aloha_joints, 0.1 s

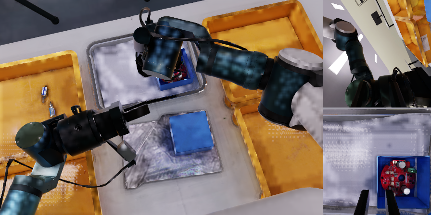R joints -76 -21 53 -66 -35 74 -31, 475 -28 96, 33 0 -94, -1 -100 0, 24. L joints -25 38 -20 -89 135 62 -43, 309 46 224, 11 -99 7, 51 0 -86, 33. Camera 63 67 875, 34 -9 -94, -26 -97 0
[-0.436, 0.657, -0.343, -1.545, 2.360, 1.075, -0.743, 0.69, -1.321, -0.373, 0.924, -1.148, -0.615, 1.291, -0.549, 0.49]

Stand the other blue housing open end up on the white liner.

[-0.436, 0.657, -0.343, -1.545, 2.360, 1.075, -0.743, 0.71, -1.364, -0.421, 0.914, -1.244, -0.657, 1.374, -0.537, 0.57]
